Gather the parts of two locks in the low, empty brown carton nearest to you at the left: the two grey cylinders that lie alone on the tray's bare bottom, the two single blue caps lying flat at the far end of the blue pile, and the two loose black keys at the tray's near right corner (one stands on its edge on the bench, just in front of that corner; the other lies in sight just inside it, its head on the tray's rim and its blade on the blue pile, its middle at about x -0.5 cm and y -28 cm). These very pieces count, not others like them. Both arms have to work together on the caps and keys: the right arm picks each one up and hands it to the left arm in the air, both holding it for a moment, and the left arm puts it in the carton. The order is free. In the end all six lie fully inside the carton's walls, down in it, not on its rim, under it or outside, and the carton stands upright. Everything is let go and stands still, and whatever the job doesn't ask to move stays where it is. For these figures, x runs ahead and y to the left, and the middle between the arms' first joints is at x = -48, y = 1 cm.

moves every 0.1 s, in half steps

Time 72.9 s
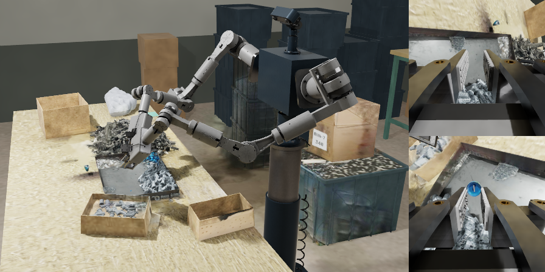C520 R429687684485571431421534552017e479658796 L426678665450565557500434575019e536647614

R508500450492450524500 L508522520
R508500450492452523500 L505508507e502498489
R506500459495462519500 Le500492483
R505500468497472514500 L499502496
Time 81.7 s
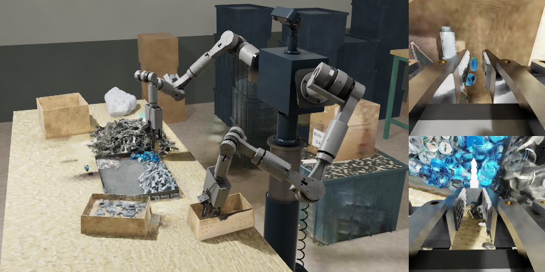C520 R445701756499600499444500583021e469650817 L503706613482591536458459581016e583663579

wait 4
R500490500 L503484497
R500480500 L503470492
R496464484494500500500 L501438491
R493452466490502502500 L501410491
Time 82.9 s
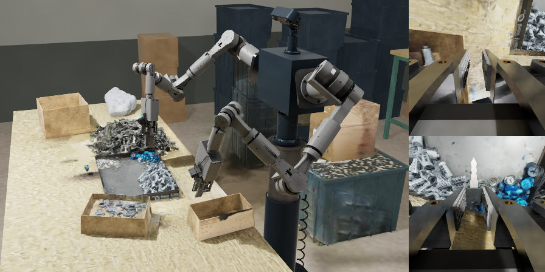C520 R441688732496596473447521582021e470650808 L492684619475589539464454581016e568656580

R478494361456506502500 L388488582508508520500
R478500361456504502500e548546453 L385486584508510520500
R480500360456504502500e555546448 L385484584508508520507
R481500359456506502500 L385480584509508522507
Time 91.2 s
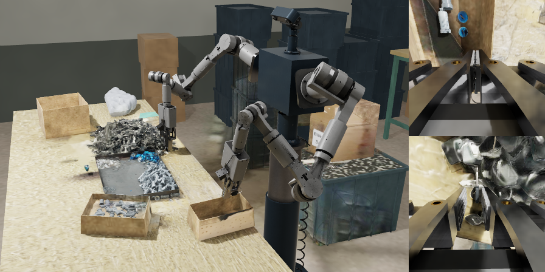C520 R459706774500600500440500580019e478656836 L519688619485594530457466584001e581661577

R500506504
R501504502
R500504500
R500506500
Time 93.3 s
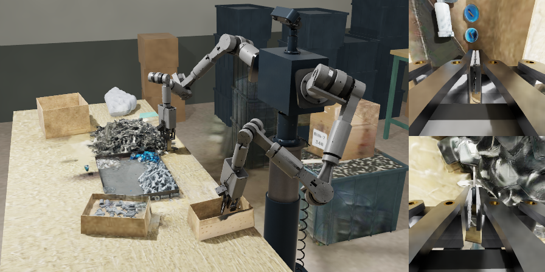C520 R459707774500600500440500580004e477655837 L519704618484594530458466584001e591666581

R499502503500500500495 L504526500e508512516
L503512501499500498513e503508512
L501502502499500498513
L500500500500500500511
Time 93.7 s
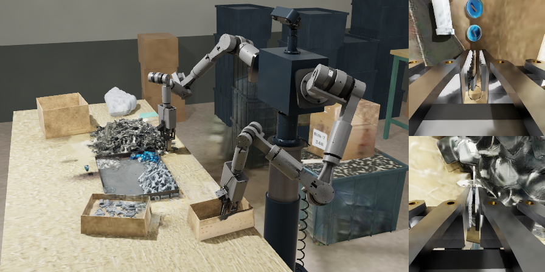C520 R459707774500600500440500580003e477654838 L519707619485594530458466584010e592668582

R500500500500500500507
hold
hold
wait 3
R504492500 L503486497
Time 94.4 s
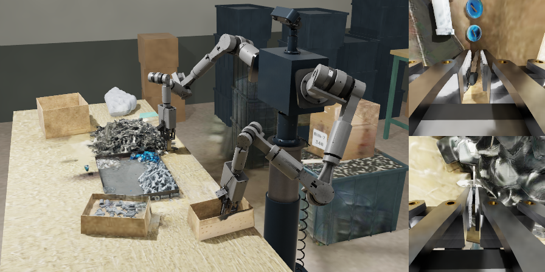C520 R459707774500600500440500580003e476654838 L519706619485594530458467584011e591667582

R508484503 L505472491
R506464498 L503440490
R505446491 L501416491
R492436462492502501500 L472414506502502506500
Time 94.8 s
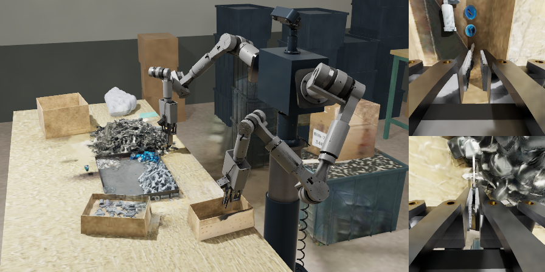C520 R460699774500600499441501581003e474652835 L520694618485594530458466584011e585664580

R482434436485502500500e465472460 L452422521504502509500
R471448404477502501500e474480450 L419450540506504515500e425490529
R462462382472504500500 L393474555507506519500e431500544
R464478368469504497500 L382486566509508518500
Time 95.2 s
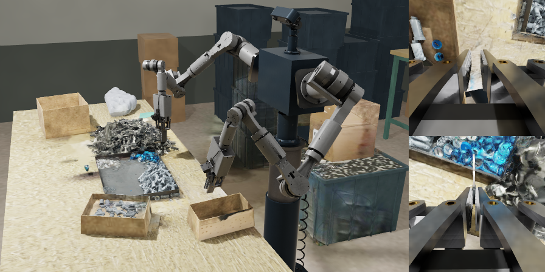C520 R454689753500598482443515581003e470649825 L501684626476590535464458583011e571661584

R461488363467504498500 L380490566509508518500
R461496363467504498500 L379488564510508520515
R463498362467504498500 L379484564510508520515
R464498364467504498500 L378482563510508520511
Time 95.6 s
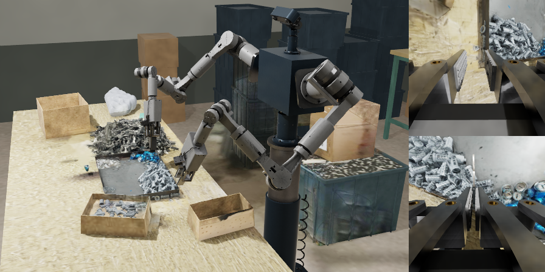C520 R445688723500591458446536576003e472653812 L475682639465583544476447582024e559659593

R464498364466504496500 L378480563510508520500
R464498364466504496500 L378480561510506520500
R464498364469504497500e531516419 L378480563510508520500e445480556
R465500368469504497500e532510417 L381482564510508520500e445474556
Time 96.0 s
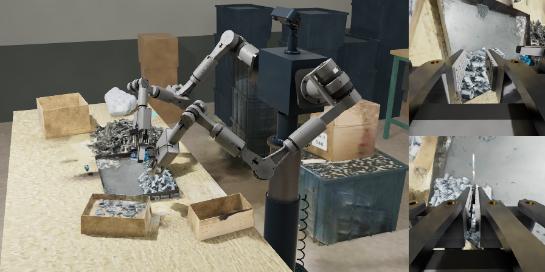C520 R436688695500578437448554567003e477656798 L449678652456574551490439579024e548655603

R470498368468504495500 L381482564510506520500
R474500396475504497500 L400500558508506514500
R481498417480502497500 L416514559506504509500
R491498456490502497500 L444524548
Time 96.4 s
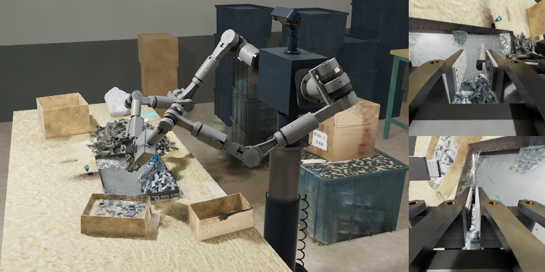C520 R430688675499566425451565558003e480655787 L429679664451566556499435576024e539649612

R500498489 L467528537
L484516519
L496506506
L500500500
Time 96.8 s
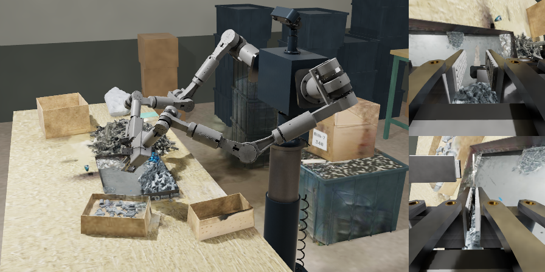C520 R430688674499565424452566558003e480655786 L426682668451566557499434575024e536647615

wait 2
L496504506
L490506508501502502500
L487510511
L486514514
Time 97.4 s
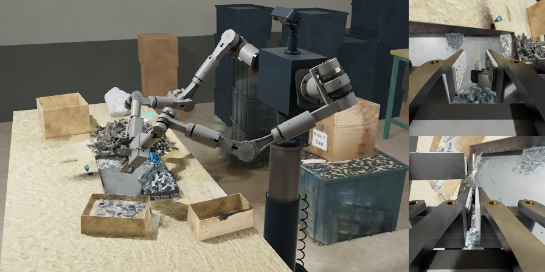C520 R430687674499565424452566558003e480655786 L424684669451566557500435576024e535646617

L489514515
L490512513
L494506507500500500495e496492491
L497502503500500500495e499494486
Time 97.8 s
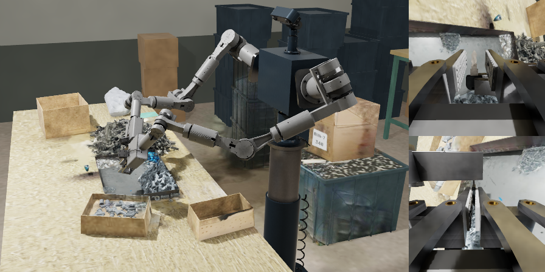C520 R430687674499565424452566558003e480655786 L422685672451565558500434575022e534645618

L499504498498500501494
L500500500500500500494
L502500499500500500494
L500500500500500500494
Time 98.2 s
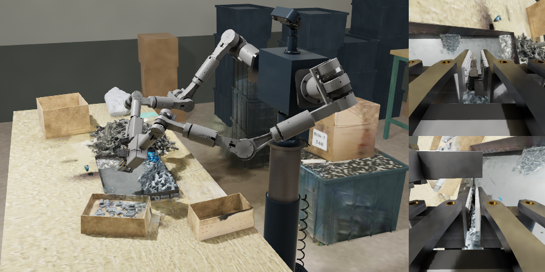C520 R430687674499565424452566558003e480655786 L422685672451565558500434575012e534644617

L500500500500500500495
L500500500500500500495
L499502498500500500495
L500500500500500500495
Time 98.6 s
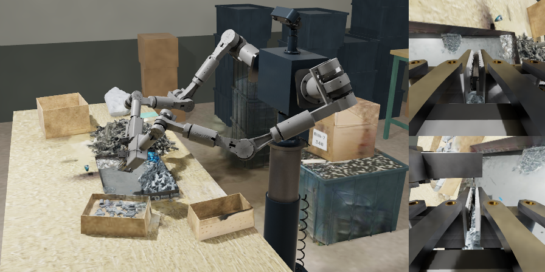C520 R430687674499565424452566558003e480655786 L422686671451566557500434575005e534644617

L500500500500500500495
R500500500501500502518 L500500500500500500495
R500500500501500502518 L500500500500500500507
R500500500500500500515
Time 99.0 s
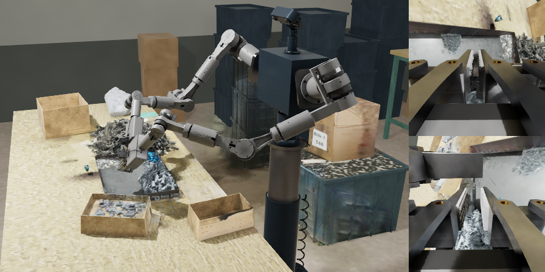C520 R430687674499565424451566558018e480655786 L422686671451566557500434575005e534644617

R500502500500500500505
hold
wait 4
R501490508
R499482520
